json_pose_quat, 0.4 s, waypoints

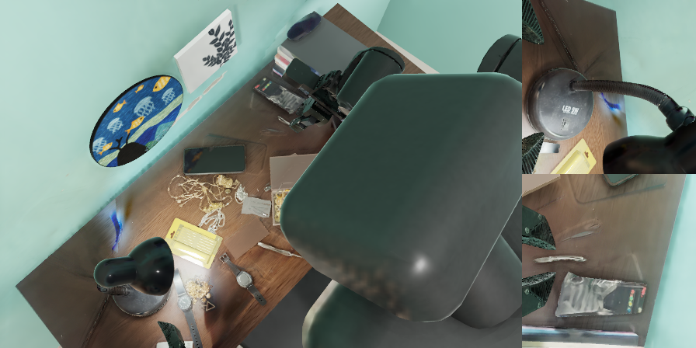R 325 -300 46, 37 8 -93, 18 -98 -1, 29. L 269 337 110, 80 -21 -57, -25 -97 0, 95. Camera 117 103 1018, 18 -22 -96, -77 -64 0
{"right": {"position": [0.325, -0.300, 0.046], "rotation": [0.022, -0.977, -0.090, -0.192], "gripper": 0.029}, "left": {"position": [0.269, 0.337, 0.110], "rotation": [0.060, 0.878, -0.114, 0.461], "gripper": 0.095}}

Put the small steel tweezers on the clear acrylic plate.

{"right": {"position": [0.325, -0.294, 0.038], "rotation": [0.018, -0.979, -0.087, -0.184], "gripper": 0.028}}
